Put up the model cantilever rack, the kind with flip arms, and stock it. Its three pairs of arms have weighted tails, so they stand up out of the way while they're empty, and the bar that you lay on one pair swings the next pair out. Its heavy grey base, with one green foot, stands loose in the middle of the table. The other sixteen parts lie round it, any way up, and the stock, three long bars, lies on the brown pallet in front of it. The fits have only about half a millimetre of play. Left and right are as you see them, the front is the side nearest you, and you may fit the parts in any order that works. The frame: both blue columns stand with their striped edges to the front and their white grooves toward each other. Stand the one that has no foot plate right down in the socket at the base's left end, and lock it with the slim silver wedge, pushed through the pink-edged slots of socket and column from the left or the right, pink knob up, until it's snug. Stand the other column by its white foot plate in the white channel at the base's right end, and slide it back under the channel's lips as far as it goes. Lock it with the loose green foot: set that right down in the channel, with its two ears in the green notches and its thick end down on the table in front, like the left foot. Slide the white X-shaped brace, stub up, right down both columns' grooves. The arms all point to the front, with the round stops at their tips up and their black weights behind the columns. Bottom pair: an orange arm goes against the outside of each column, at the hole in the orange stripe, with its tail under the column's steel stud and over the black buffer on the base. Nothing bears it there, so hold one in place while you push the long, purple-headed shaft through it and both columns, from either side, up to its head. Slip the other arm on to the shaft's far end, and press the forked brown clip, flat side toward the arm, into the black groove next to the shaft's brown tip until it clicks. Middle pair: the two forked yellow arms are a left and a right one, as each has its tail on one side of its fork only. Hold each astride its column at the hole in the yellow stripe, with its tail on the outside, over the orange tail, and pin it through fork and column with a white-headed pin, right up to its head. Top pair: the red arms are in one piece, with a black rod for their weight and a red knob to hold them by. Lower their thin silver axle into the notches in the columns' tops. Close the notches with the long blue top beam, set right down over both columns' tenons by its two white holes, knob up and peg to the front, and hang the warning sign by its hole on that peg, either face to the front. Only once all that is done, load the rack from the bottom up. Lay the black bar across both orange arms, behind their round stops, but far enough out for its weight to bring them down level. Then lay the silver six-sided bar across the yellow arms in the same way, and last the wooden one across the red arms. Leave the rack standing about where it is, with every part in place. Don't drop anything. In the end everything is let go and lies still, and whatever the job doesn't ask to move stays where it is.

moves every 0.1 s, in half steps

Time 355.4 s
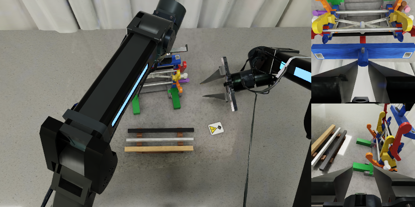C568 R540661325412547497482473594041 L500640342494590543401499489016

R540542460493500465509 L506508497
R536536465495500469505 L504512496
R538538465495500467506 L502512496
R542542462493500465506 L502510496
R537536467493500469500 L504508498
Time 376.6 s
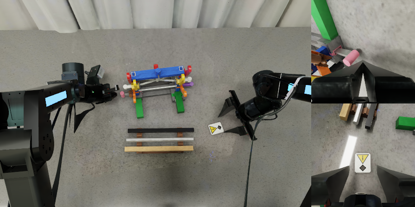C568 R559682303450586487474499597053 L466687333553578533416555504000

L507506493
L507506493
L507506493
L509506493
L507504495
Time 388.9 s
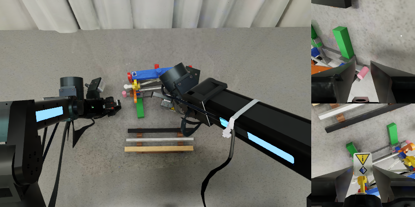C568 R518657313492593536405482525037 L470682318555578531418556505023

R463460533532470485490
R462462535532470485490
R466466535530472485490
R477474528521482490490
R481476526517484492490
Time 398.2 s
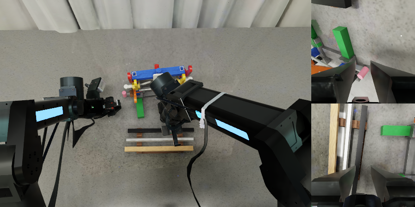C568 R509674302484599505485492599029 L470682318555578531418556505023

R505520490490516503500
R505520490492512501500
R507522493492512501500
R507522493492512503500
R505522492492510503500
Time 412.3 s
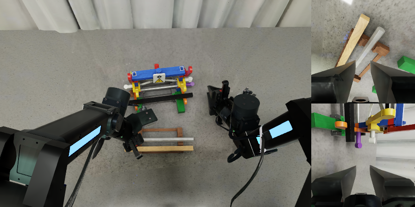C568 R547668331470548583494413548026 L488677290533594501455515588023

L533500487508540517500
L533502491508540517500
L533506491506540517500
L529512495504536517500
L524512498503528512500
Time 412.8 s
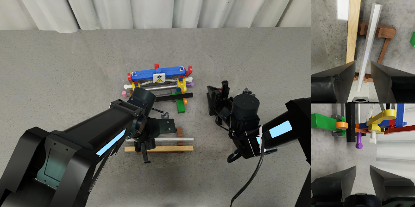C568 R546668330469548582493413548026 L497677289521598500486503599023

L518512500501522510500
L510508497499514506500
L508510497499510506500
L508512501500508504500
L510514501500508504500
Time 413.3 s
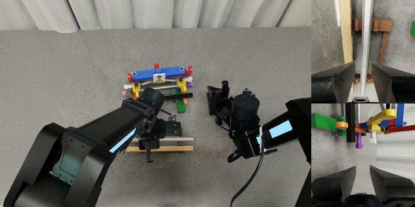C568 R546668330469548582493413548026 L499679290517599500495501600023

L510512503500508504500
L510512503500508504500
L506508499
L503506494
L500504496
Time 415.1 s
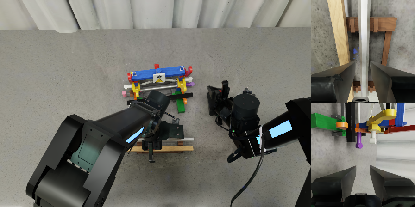C568 R546668330469548582493413548026 L501685290514599499500501600023

L502516502
L502516502
L502516502
L502512500
L502506500500498498477
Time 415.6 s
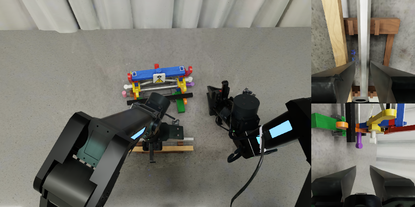C568 R546668330469548582493413548026 L502689291514599499500501600019

L500502500500498498477
L498502500500498500487
L498502500500498500487
L498502500500498500487
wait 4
L500482502
L500462504
L500432520508498501490
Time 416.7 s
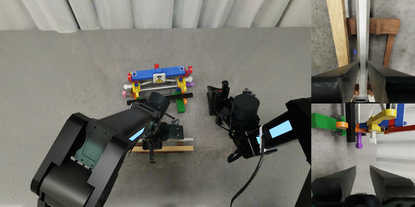C568 R546668330469548582493413548026 L501686290514599499498501600015

L504408543516496500490
L506396563522494500490
L503396571524492500490
L501398574526490503490
L500398580528490503490
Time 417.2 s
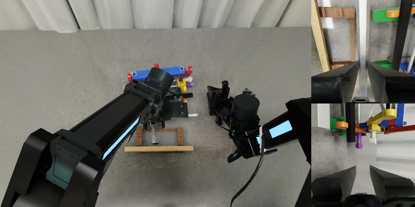C568 R546668330469548582493413548026 L502665306513598517493484598015

L500408580528490503490
L498416580528492503490
L498444558518494502490
L498468536510498501490
L498488518504498500490
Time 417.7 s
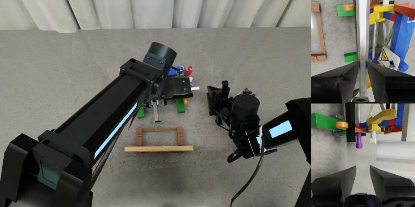C568 R546668330469548582493413548026 L502653319511594531489470595015

L498488518
L502484522506500501490
L502484524508500501490
L500486518506500501490
L501486514
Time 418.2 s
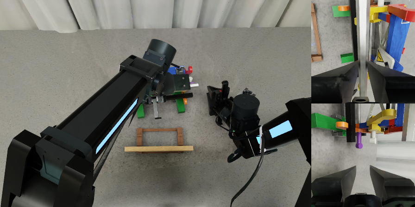C568 R546668330469548582493413548026 L502653322510594533488469594015

L501486510
L503488508
L503488508
L501490506
L502494502
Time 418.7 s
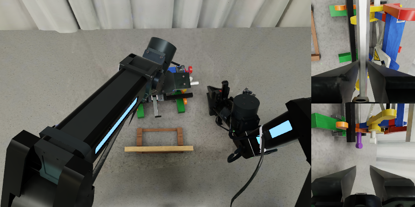C568 R546668330469548582493413548026 L502652323510594534488467594015

L502496502
L502496502
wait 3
L501504506498500500490
L501508514496500500490
L499518514
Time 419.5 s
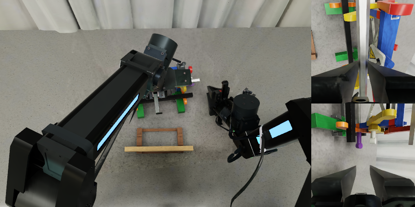C568 R546668330469548582493413548026 L503651325510593535488467594015

L495526510494500499490
L497526508
L497524508
L499522508
L499522508
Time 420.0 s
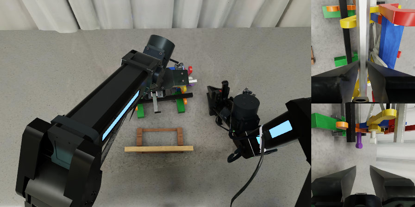C568 R546668330469548582493413548026 L502656327510594533488469594015

L501522506
L500522504
L500524500
L500524496
L501526492
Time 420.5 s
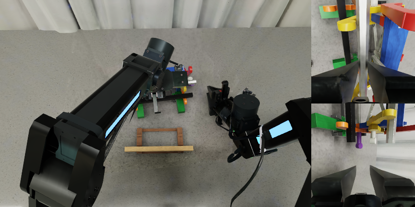C568 R546668330469548582493413548026 L502659328510594533488468594015

L501526492
L503528488
L503526486
L503520488
L503516490
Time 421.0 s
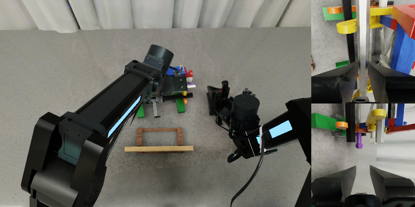C568 R546668330469548582493413548026 L502663326510594533489468594015

L503518490
L503518490
L503518490
L503520490
L501516492
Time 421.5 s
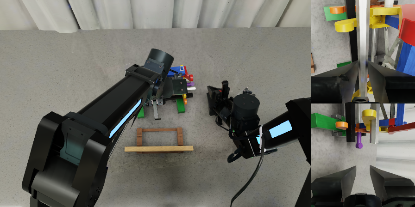C568 R546668330469548582493413548026 L502665325510594533489468594015

L501512494
L501510494
L501510494
L501510494
L500510496
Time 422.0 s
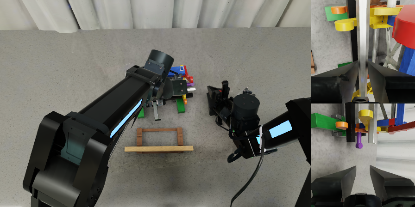C568 R546668330469548582493413548026 L502666325510594533489468594015

L500506496
hold
hold
hold
hold
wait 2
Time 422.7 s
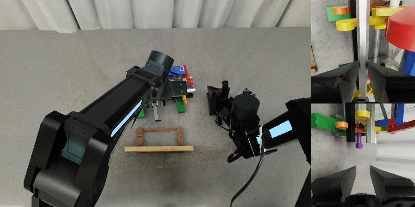C568 R546668330469548582493413548026 L502667324510594532488469594015

L500500500500500500514
L500500500500500500514
L500500500500500500511
hold
hold
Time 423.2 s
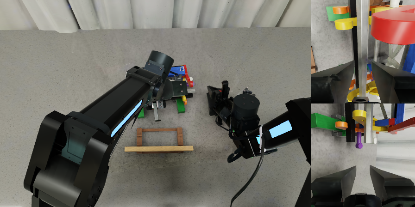C568 R546668330469548582493413548026 L502667324511594532488469594027

hold
hold
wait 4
L499484494
L495470487
L494462479
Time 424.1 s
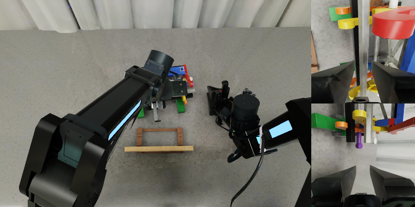C568 R546668330469548582493413548026 L502665323510594532489469594027

L494462475498502498500
L492482455490504495500
L492498437487506493500
L491514427483508490500
L495522429483508490500
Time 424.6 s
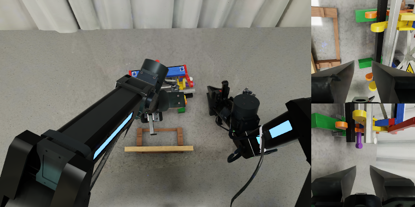C568 R546668330469548582493413548026 L500663310516596523490479597027

L496522437487508489500
L498524440487508489500
L500526442487510489500
L500530442487510489500
L499530446487508489500
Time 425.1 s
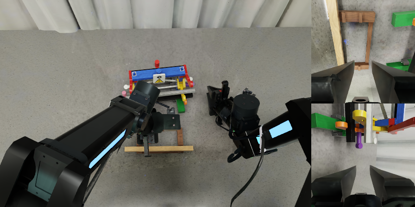C568 R546668330469548582493413548026 L500671294524597509495492600027

L500526456491506489500
L501522466493506491500
L503516474495506493500
L502510482497504494500
L502514484496504496500
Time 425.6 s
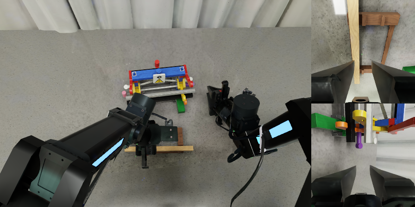C568 R546668330469548582493413548026 L500676286529596503497498600027

L501514486
L501516488
L501514488496502498500
L501514488
L501514488496502498500
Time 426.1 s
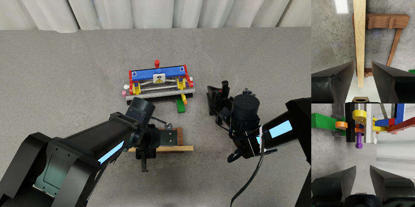C568 R546668330469548582493413548026 L500679284531595501498499600027

L501512488
L503506492
L503502494
L500502496
L500502496
L500502496
L500500496
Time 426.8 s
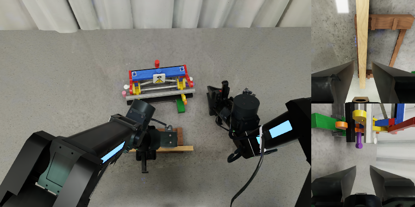C568 R546668330469548582493413548026 L500680283531595501499500600027

hold
hold
L500514498
L502526498
L502520500
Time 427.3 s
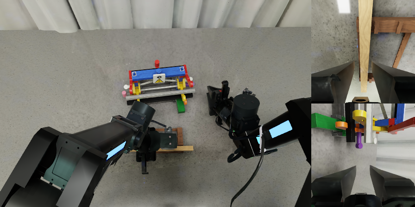C568 R546668330469548582493413548026 L500683282531595499499501600027

L504514502
L504516504
L504518502
L504516502
L504514502
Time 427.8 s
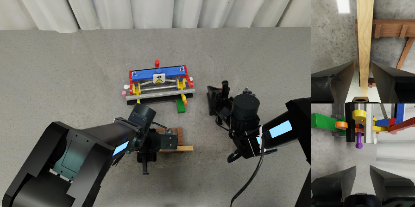C568 R546668330469548582493413548026 L501687282531595500499501600027

L504514502
L504512502
L502506502500500500473
L502500502500500500473
L502498502500500500486
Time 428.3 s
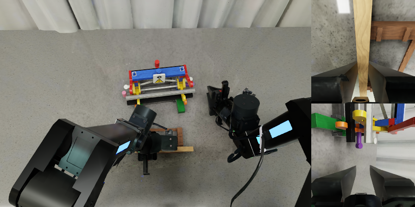C568 R546668330469548582493413548026 L501689282531595499499501600015

L502500502500500500486
L502500502500500500486
L500498502
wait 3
L500480502
L500462504
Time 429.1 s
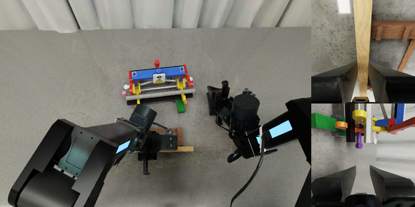C568 R546668330469548582493413548026 L501688282531595499499502600015

L500434522500498500490
L500418540
L501406554500494500490
L501404556500494500490
L498404562498492500490
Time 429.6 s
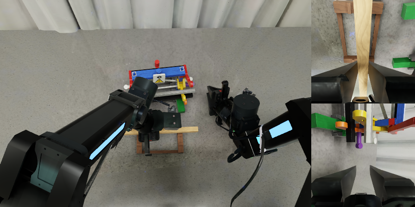C568 R546668330469548582493413548026 L502667295531595501496500600015

L498406564498492500490
L498412566498492500490
L498420564494492501490
L498428566494492501490
L496434564494492501490
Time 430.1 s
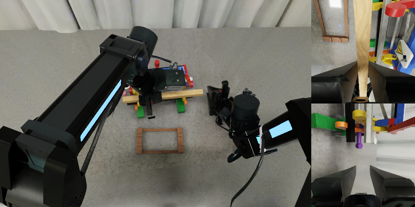C568 R546668330469548582493413548026 L503647313532595505490498600015

L494464542494494501490
L494488518494498501490
L495500508
L497498512
L496496516
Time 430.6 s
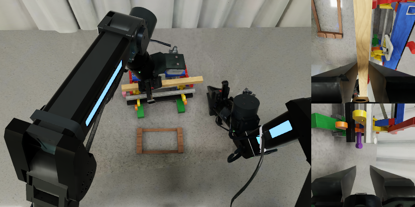C568 R546668330469548582493413548026 L503642320531595503489501599015

L497496514500498500490
L497498510
L497500506
L498502502
L498504502
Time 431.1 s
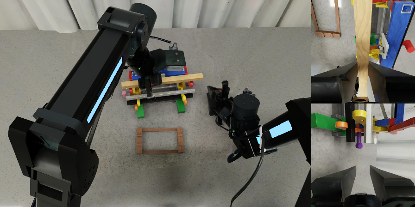C568 R546668330469548582493413548026 L503641322531595503488500599015

L498504502
L498502502
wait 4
L497506506
L497510512
L497514514
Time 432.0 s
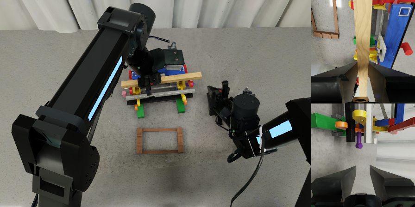C568 R546668330469548582493413548026 L502642323531595503487501599015

L499516514
L499516512
L499518510
L499518510
L501516512
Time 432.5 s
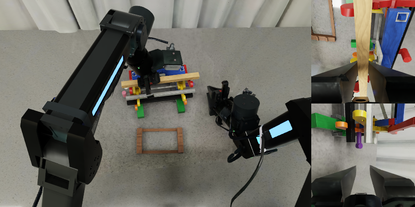C568 R546668330469548582493413548026 L502647326531595503487502599015

L501516510
L501516506
L502516504
L502520502
L502520500
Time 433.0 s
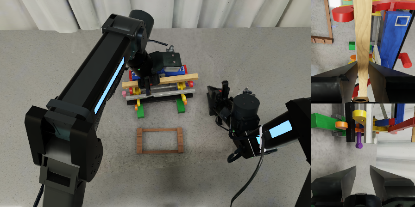C568 R546668330469548582493413548026 L502651327531595503487501599015

L502520498
L505518494
L505516492
L507504495
L508498497
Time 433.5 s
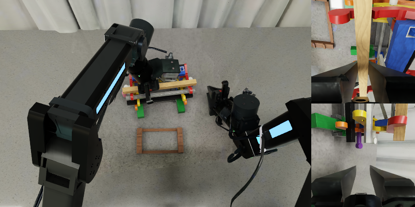C568 R546668330469548582493413548026 L501656325531595502487502599015

L506502497
L506504497
L506504497
L506504497
L506500499
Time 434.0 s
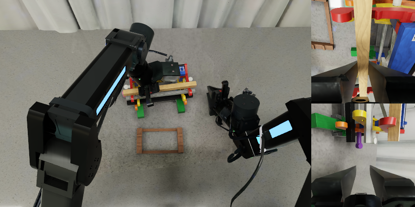C568 R546668330469548582493413548026 L502658324531595503487502599015

L506498499
L506498499
L506498499
L506498499
L504498498
L502498498
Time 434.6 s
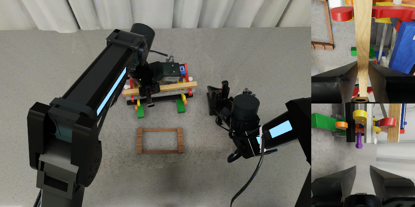C568 R546668330469548582493413548026 L502658324531595503487501599015

hold
hold
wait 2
L498500502
L498500502500500500514
L500500500500500500514
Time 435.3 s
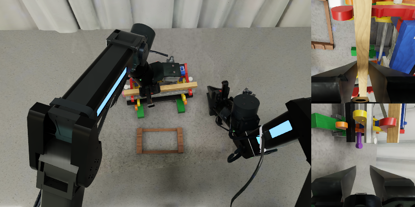C568 R546668330469548582493413548026 L502658324531595503488501599021

L498500502500500500511
hold
hold
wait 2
L492484499
L484468498
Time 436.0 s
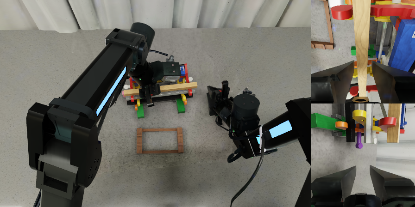C568 R546668330469548582493413548026 L502657324531595503488501599027

L477456488
L476450480
L476458457
L474468441
L477472444
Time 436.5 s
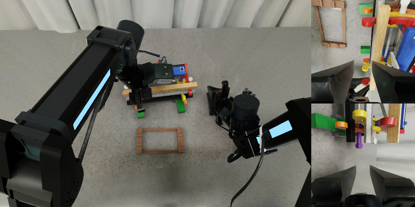C568 R546668330469548582493413548026 L496647315531595502488502599027

L477476446
L478480440
L480482440
L486486458
L487490467
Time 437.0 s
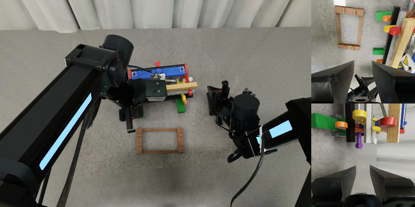C568 R546668330469548582493413548026 L491642302531595503488501599027

L489494469
L491492469
L492494475
L494496481
L493496485
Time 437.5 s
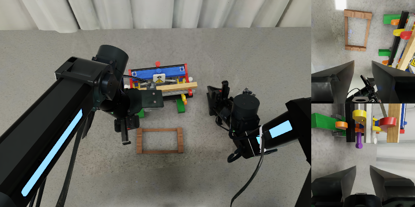C568 R546668330469548582493413548026 L489641295531595503488501599027

L495496487
L495496485
L495496485
L495496487
L499496494
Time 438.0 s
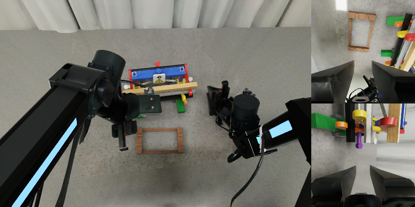C568 R546668330469548582493413548026 L488641292531595503488501599027

hold
hold
hold
hold
hold
hold
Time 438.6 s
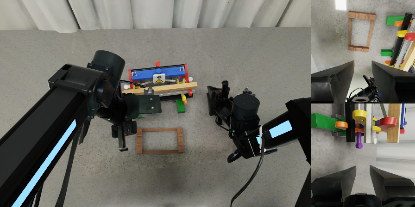C568 R546668330469548582493413548026 L488640292531595503488501599027

hold
hold
hold
hold
hold
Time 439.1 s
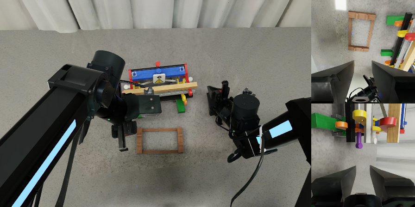C568 R546668330469548582493413548026 L488640292531595503488501599027

hold
hold
